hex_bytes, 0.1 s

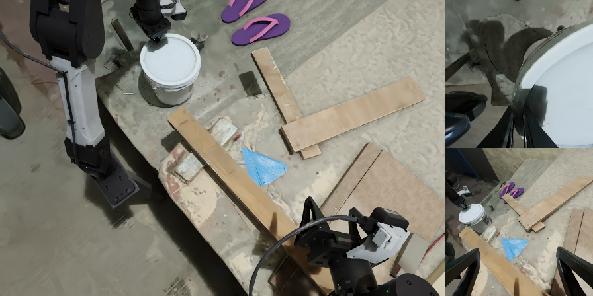R 193 495 29, 1 48 88, 94 29 -17, 88. L -192 719 541, -10 99 1, 61 7 -79, 14. Camera 744, 1 96 27, 100 -1 0

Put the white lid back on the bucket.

8008008008008008001B9800800800800800800FFF
